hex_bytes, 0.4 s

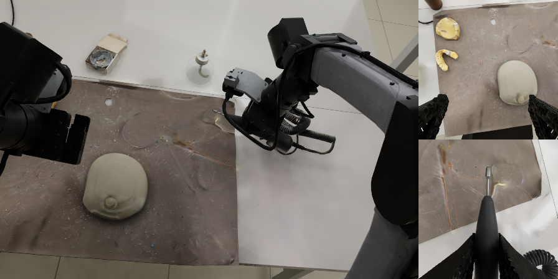R 187 635 411, -24 97 6, 43 5 90, 27. L -155 530 294, 11 89 43, 99 -5 -17, 94. Camera 699, 14 86 50, 99 -16 0

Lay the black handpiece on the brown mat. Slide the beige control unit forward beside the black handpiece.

9066A784472F7EFB03E717CB71375B8278487B1010
